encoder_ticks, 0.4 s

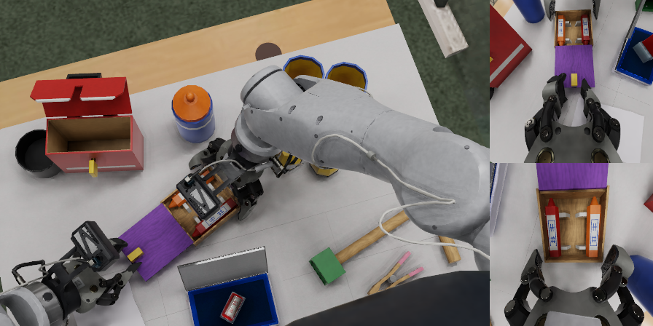R joints -10 -91 -46 -35 -44 -50 -15, 432 16 12, -20 46 -87, 92 39 0, 116. L joints 77 -41 -51 -86 68 -38 1, 358 187 47, 32 -74 -59, -92 -40 0, 26. Camera 193 38 1048, 26 -7 -96, -28 -96 0
1939,1012,1527,1649,1551,1484,1882,116,2921,1583,1466,1070,2826,1619,2061,26

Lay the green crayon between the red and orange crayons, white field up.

1978,1044,1533,1585,1564,1489,1900,116,2933,1619,1445,1009,2775,1621,2017,26
